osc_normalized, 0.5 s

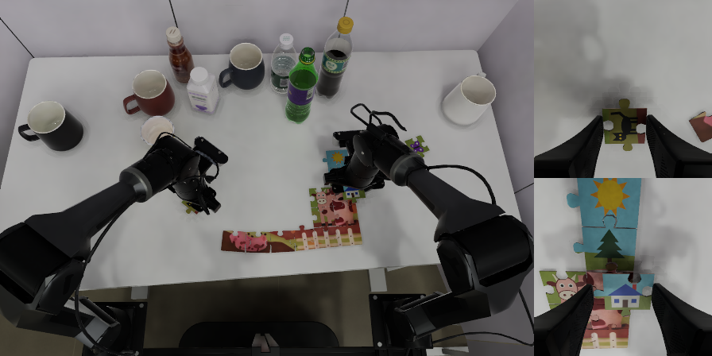R 278 -214 31, -2 -2 -100, 8 -100 2, 60. L 257 133 40, 0 -1 -100, -63 -78 1, 44. Camera -3 -2 848, 35 -3 -94, -2 -100 2

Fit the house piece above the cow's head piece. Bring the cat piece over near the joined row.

[-0.002, 0.003, 0.000, -0.002, 0.008, -0.008, 0.03, 0.110, -0.388, -0.001, 0.005, -0.012, -0.514, 0.24]
